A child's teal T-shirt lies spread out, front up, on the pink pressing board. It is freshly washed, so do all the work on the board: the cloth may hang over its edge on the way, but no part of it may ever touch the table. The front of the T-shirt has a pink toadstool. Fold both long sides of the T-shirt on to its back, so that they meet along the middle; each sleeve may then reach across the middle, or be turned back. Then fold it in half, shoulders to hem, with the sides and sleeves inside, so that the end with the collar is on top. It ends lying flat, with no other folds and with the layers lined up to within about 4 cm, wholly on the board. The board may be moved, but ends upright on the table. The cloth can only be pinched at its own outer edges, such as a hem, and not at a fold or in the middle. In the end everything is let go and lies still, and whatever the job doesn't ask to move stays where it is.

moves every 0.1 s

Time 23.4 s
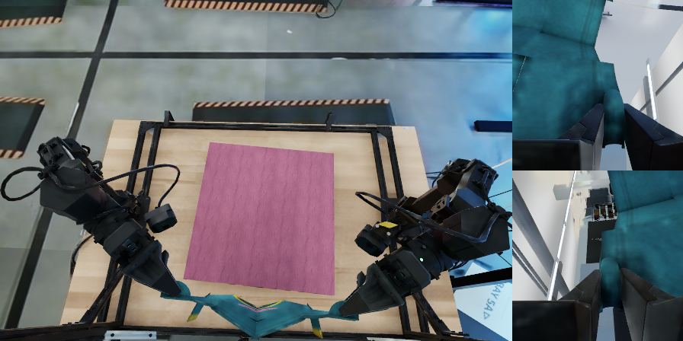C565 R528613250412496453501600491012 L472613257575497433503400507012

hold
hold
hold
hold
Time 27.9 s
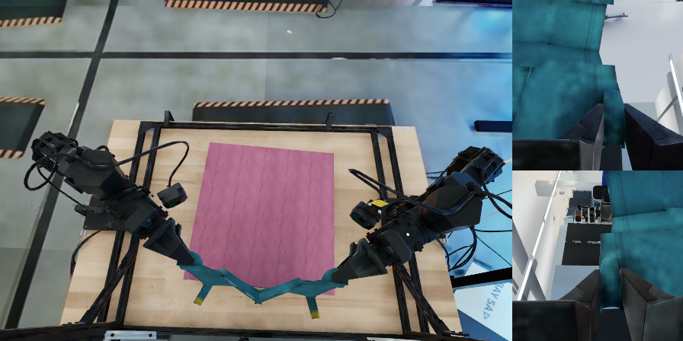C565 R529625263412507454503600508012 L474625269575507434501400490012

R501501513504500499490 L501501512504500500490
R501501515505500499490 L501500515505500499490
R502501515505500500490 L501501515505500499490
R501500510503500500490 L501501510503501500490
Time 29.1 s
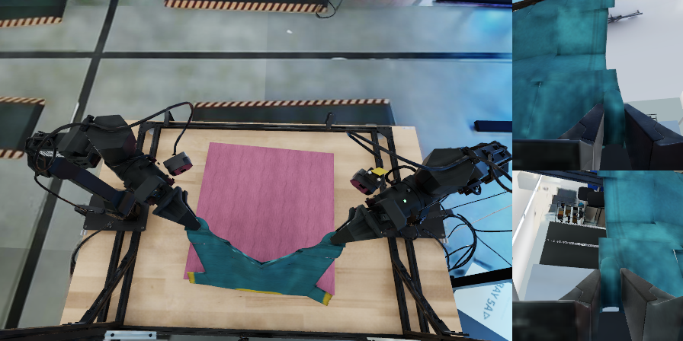C565 R531627278412516455505597524012 L476627285575516435500403475012

R501504514504500499490 L501504515504500499490
R501503510503500499490 L501502510503500499490
R502502511503500500490 L501503509504500500490
R502504512504500500490 L500504511504501500490
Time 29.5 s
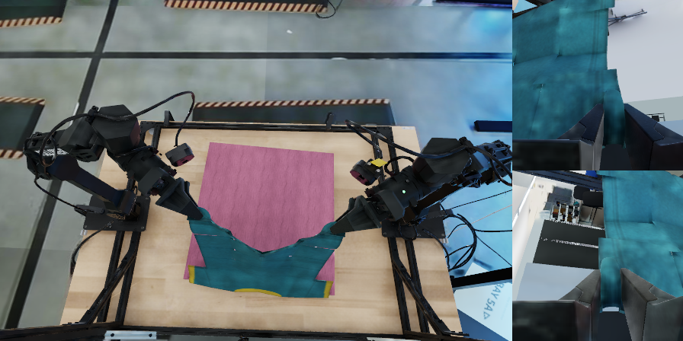C565 R532628283412518456506596528012 L476628289575519436499405470012

R501505514505500500490 L502505514504500499490
R501506514505500499490 L502506514504500500490
R501504510503500499490 L500503510503500500490
R501504509503500500490 L500504510503500500490
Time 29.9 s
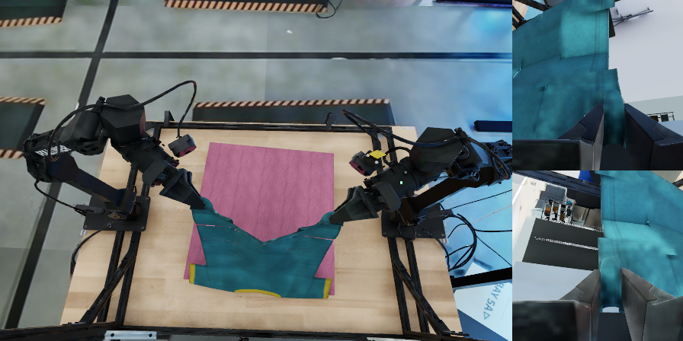C565 R532630288412522457507594534012 L477630295575522437499406466012

R501504511504499500490 L501505511504501499490
R501506514505500499490 L502507513505501499490
R502506514504500500490 L501507513505500499490
R501505509 L501505509
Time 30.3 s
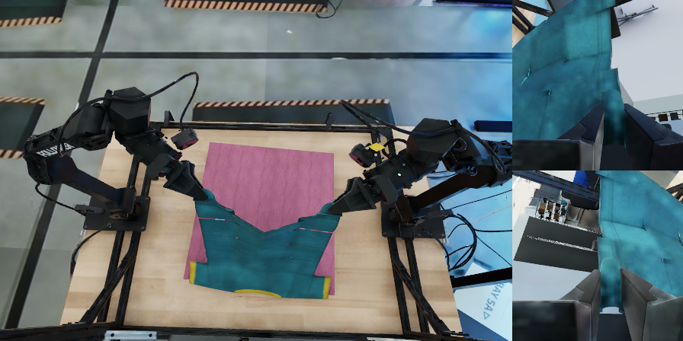C565 R533632293413524458507592538012 L477632300575525438498408461012

R501505510503500500490 L502505509503500500490
R501506511504499499490 L501506511504501500490
R501507514505500499490 L501507513504500500490
R501506513504500500490 L502508513504500500490
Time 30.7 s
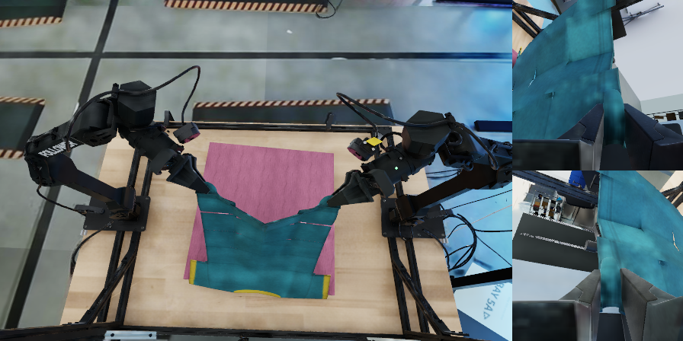C565 R533635298413527459508590543012 L478634304575527439498410456012

R501504509 L501505508
R501505509503500500490 L501505509503501499490
R502506510504500500490 L501506511504500499490
R502507513505500499490 L502508513504500500490
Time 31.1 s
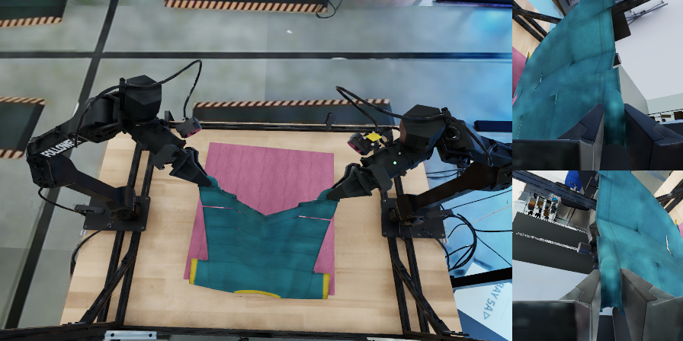C565 R534637302413529460508588547012 L478637308575530441497412452012

R501508514504500499490 L502508513504500500490
R500505510 L501505509
R501505509503500500490 L501505509503500499490
R501506510503500500490 L501507511504500500490
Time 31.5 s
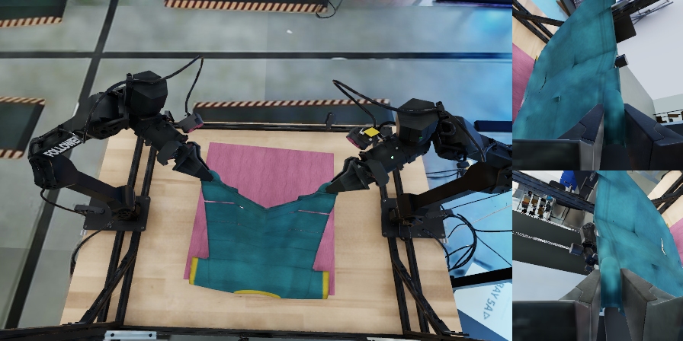C565 R535639306413531462509586551012 L479639313575532442496414449012

R501507513504500500490 L502508513504500500490
R501508513504500499490 L501507513504501500490
R501504509 L501505509
R501505510502500500490 L501506509502500500490
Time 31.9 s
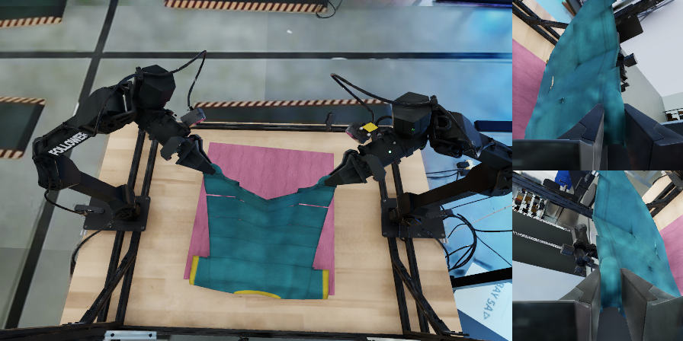C565 R535642311413534463509583554012 L479642317575534443496417445012

R501506511503499500490 L501506510503500499490
R502507514503500500490 L502507513503500499490
R502508513504500500490 L502508513503500499490
R501506509 L502506510
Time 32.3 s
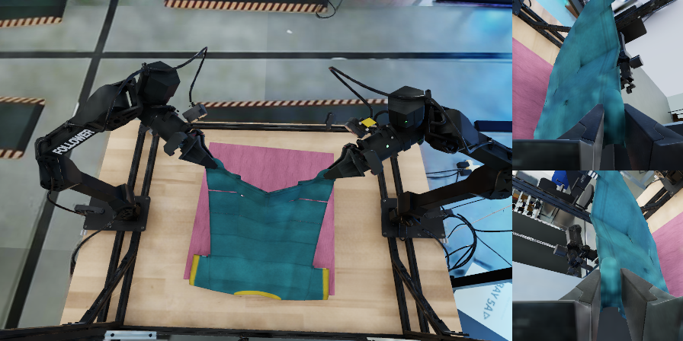C565 R536644316414535464509581558012 L480644322575535444495419442012

R501505509502500500490 L501506509502500500490
R501506511502500499490 L501507511503500500490
R501507514502500499490 L501508513503500500490
R501507513503500500490 L502508513503501500490
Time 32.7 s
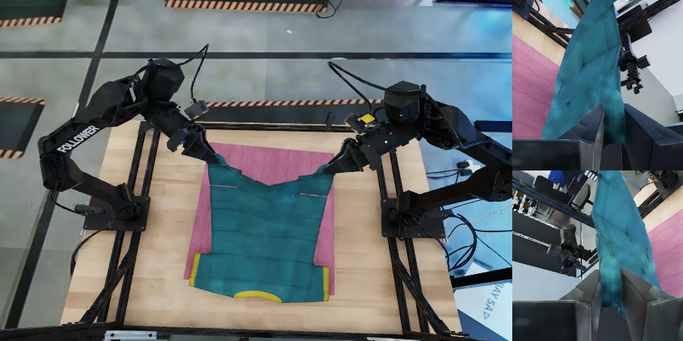C565 R537646320414537465509579560012 L480647327575537446495421439012

R500506509 L501505508
R500507509502500500490 L501506508502500500490
R501506511503500500490 L501506511502500500490
R501508513503500499490 L502509513502500500490
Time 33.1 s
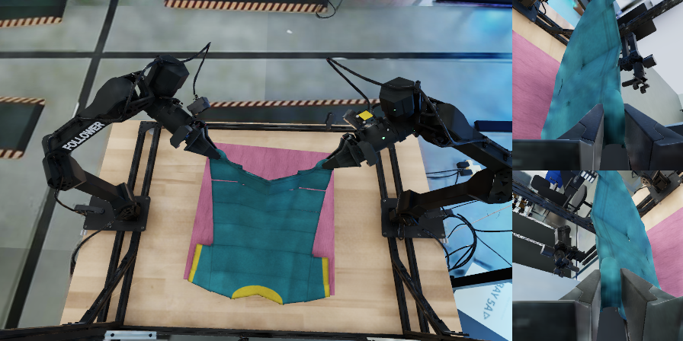C565 R537649324414538466509577563012 L480649331575539446495423437012

R501509512503500499490 L502509512503500499490
R501507509 L501506508
R501507508 L501506508
R501508510501500500490 L501508510502500500490
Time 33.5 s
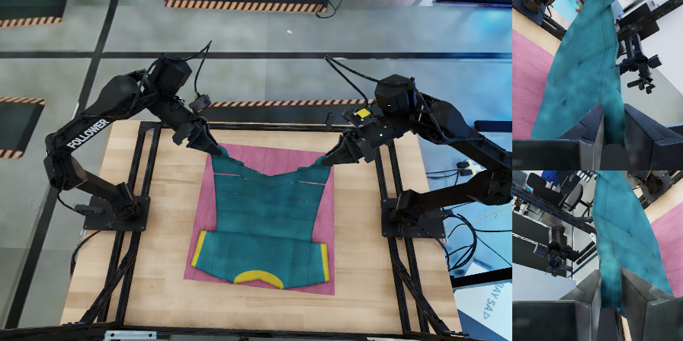C565 R538652328414539467510576564012 L481652334575539447494424435012

R501510512502500500490 L501510512
R501509512 L501510512502501500490
R501506508502500500490 L501507508
R501506508 L501507507
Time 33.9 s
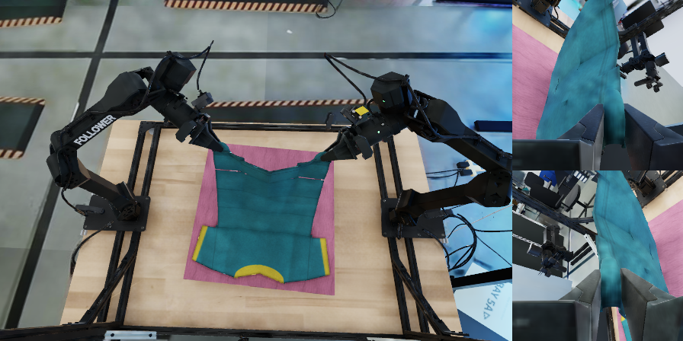C565 R538655332414540468510574566012 L481656339575541448494426433012

R500509510 L501509509501500500490
R501511511501500500490 L502511511502500500490
R501511511 L502511511
R500507508501500500490 L501507507
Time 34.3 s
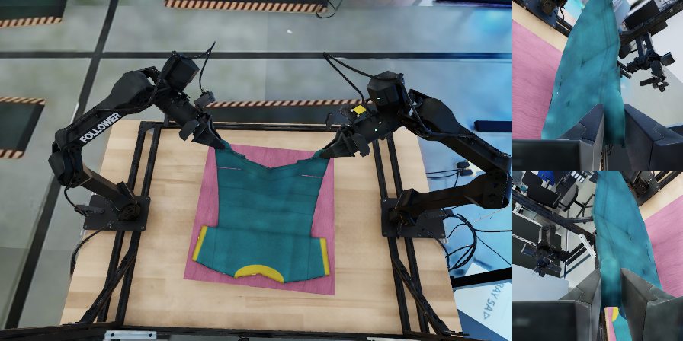C565 R539659336414540469510574567012 L482659342575542449494427432012

R500507507 L501507507
R500510508502500499490 L501510508501500500490
R501512510 L501512510
R501512510 L501512510502500500490
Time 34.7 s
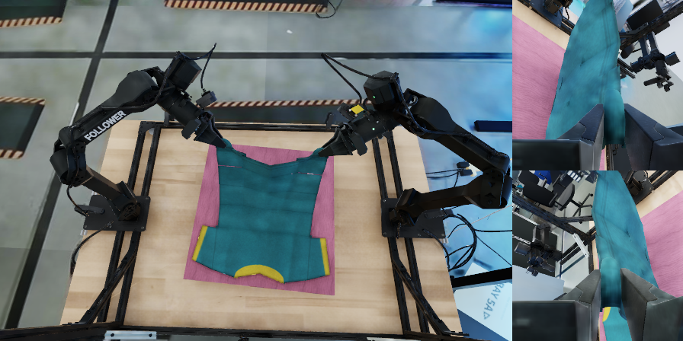C565 R539663339414542469511572568012 L482663346575542449494428431012

R500508507 L501508507
R500509507501499500490 L501509506
R501511508 L501510507
R501512510 L502513509501500500490
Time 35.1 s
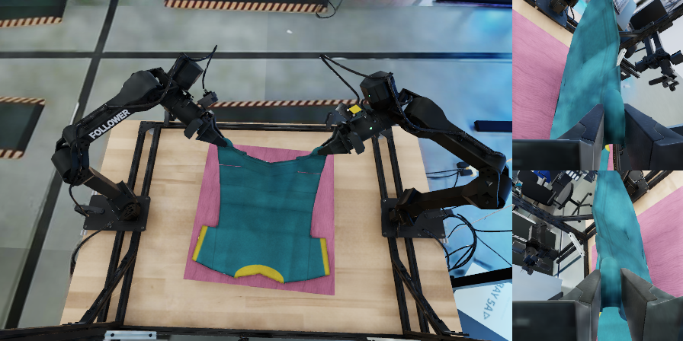C565 R540667342415542469510571569012 L482667348575543449494429430012

R500512509501500500490 L501512509
R500509507 L501509506
R500509506 L501509506
R500510507 L501511507
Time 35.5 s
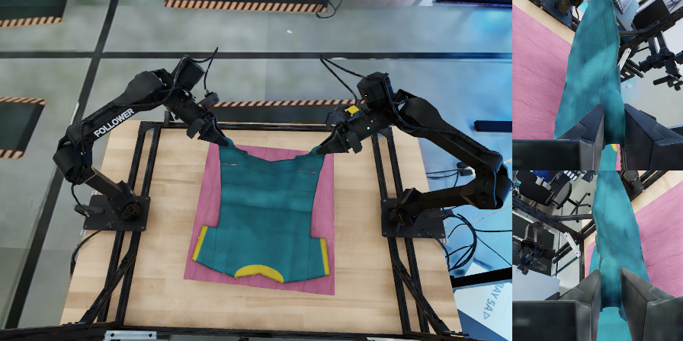C565 R540671345415542470510571570012 L483671351575543450494429430012

R500513509 L501513508501500499490
R501513509 L501513508
R501509506 L501508506
R500508506 L501508506
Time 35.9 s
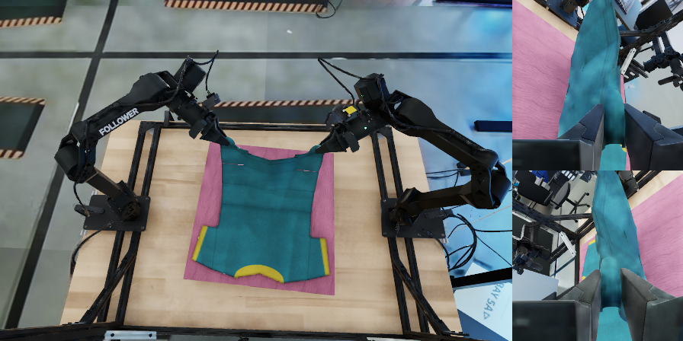C565 R540675348415542470510571570012 L483675354575543450493430429012

R500511507 L501511507
R501514509 L501514508
R501513508 L501513508
R500509506 L501509505
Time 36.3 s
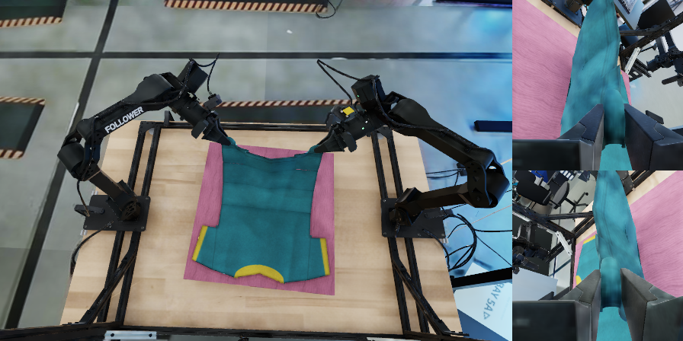C565 R541680351415542470510571570012 L483680357575543450493430429012

R500509506 L501509505
R500511507 L501511507
R501514509 L501513508499500500490
R501513508 L501513508
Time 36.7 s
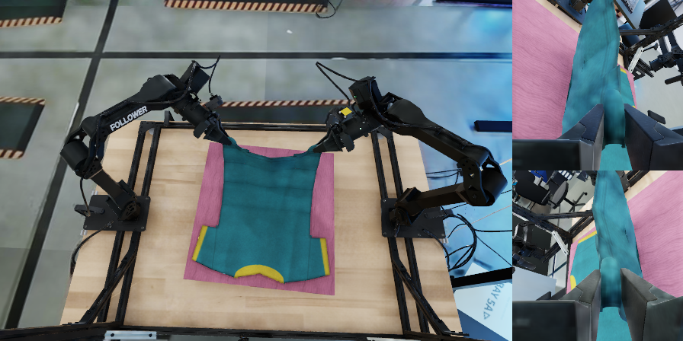C565 R541684353415542469510571570012 L484684360575543450493429430012

R500509506499500500490 L501510505
R500509505 L501509505499500500490
R501511507498500500490 L501511506498500501490
R501513508 L501513508
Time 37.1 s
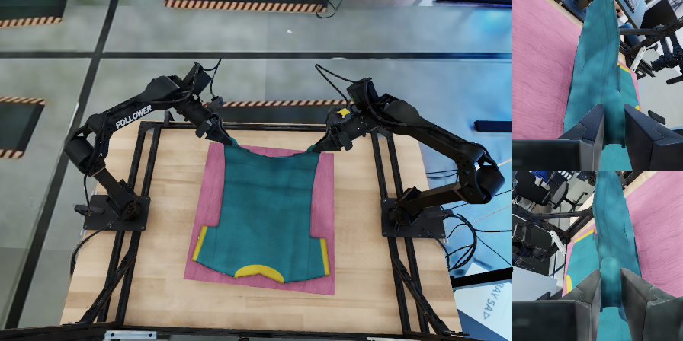C565 R541688356414541469510572568012 L484688362575542449494428431012

R501513508498500500490 L501513508498500500490
R500509506 L500510505
R500509506 L500509505
R500511507499501501490 L501511506499500500490
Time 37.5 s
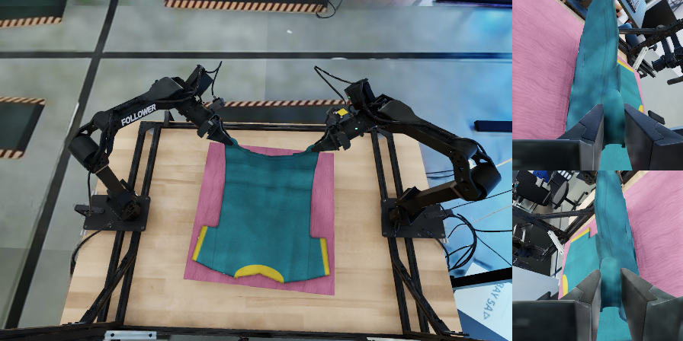C565 R541692358414541468510573567012 L484693364575541449494427432012

R501514508498501501490 L501513507498501500490
R501513508497500500490 L501513508
R500509505 L501509506499500500490
R500509505 L501509505498500500490
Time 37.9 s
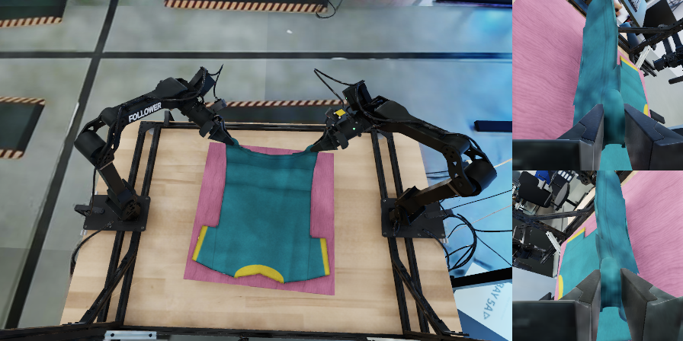C565 R542697361414540467510575565012 L485697367575540447493426434012

R501511506499500500490 L501511506
R501514508497500500490 L501514507497500500490
R500513508 L501514507
R500509505 L500509504
